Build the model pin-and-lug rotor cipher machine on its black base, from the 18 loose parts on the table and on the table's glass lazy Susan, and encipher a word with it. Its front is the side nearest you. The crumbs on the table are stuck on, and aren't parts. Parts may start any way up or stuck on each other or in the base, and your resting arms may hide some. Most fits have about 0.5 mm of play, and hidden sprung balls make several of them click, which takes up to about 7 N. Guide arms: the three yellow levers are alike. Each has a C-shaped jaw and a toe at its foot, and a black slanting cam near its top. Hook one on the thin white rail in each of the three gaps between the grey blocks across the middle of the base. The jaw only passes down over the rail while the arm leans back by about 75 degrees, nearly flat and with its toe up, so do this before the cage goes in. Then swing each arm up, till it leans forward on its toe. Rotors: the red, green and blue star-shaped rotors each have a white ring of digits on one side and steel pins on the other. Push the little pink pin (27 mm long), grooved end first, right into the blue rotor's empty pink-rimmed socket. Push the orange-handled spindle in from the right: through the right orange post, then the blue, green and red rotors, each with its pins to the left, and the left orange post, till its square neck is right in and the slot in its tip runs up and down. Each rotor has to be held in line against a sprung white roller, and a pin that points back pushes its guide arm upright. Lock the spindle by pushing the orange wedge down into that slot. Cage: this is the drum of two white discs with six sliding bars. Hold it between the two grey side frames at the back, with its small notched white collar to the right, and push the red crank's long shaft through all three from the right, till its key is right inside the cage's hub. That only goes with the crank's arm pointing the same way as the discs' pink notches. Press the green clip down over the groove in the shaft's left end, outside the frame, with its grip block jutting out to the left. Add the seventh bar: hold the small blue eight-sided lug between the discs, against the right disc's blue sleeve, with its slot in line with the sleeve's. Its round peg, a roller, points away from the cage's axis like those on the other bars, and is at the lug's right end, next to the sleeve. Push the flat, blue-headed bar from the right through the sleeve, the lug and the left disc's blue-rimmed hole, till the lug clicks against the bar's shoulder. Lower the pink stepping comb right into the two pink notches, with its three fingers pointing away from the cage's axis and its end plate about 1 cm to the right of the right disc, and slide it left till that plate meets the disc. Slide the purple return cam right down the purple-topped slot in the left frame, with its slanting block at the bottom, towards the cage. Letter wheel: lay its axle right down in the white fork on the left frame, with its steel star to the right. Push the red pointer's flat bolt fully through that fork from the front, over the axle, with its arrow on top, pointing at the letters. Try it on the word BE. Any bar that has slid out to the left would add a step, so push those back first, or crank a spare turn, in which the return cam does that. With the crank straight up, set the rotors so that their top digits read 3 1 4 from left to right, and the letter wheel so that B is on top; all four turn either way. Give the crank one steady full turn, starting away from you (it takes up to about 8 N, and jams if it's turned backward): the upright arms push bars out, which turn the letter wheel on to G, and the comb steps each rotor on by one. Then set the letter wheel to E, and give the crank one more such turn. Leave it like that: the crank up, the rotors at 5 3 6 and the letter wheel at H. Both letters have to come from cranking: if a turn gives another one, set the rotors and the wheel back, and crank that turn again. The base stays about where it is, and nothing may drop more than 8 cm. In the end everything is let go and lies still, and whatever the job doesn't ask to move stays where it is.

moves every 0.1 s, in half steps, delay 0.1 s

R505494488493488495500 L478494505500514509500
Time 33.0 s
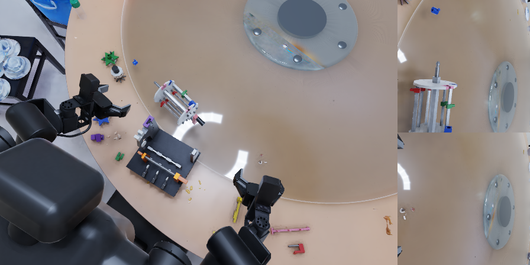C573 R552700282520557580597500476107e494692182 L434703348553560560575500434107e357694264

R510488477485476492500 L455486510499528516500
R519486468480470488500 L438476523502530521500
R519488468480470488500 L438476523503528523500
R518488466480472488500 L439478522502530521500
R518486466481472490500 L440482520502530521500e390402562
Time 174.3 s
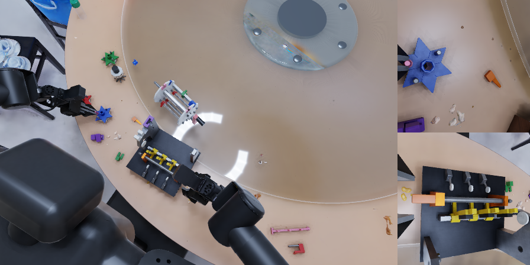C573 R495720273457587525549500587043e555637192 L390746348547588503507500400006e321636305

L500508500
L499508498
L499508498
L500510500
L500510500
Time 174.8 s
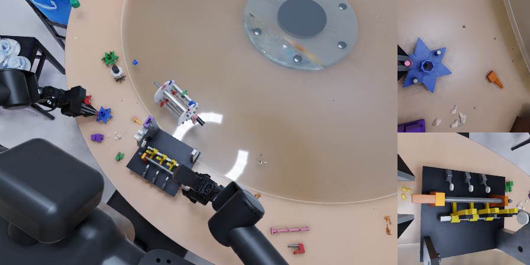C573 R495720273457587525549500587043e555637192 L390748348547588503507500400006e321636307

L499510498
L494510497
L490510494
L486512491
L486512489
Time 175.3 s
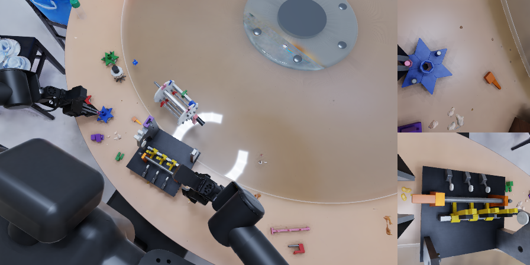C573 R495720273457587525549500587043e555637192 L391749349548587504506501400006e322636308

L483514489
L482516487496500505495
L483514489497498506495
L483514489497498506495
L483514489497500506495
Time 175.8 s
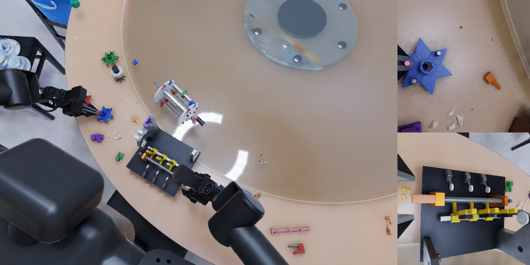C573 R495720273457587525549500587043e555637192 L391749349548587504507501400006e322636308

L483514489496500505495
L483514489496500505495
L483514489497500506495
L483514489497500506495
L483514489497500506495
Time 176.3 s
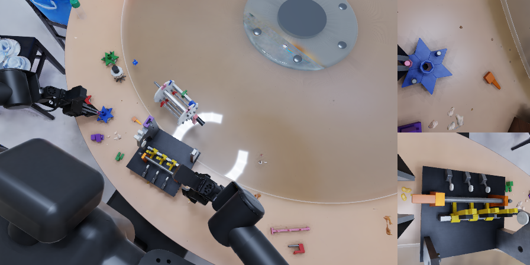C573 R495720273457587525549500587043e555637192 L391749349548587503506500400006e322636308

L483514489498500505495
L483514489
L483514489497498506495
L482514487496498505495
L483514489
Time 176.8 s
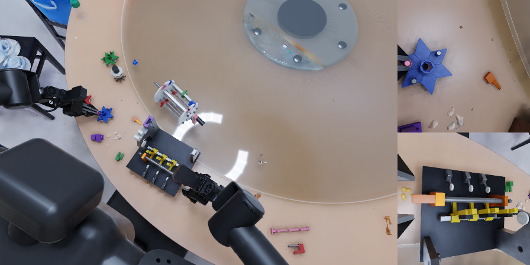C573 R495720273457587525549500587043e555637192 L391749349548587503507500400006e322636308

L483514489
L483514489497500506495
L483514489497500506495
L490494494499500503495
L499474498500500500495
L504476503
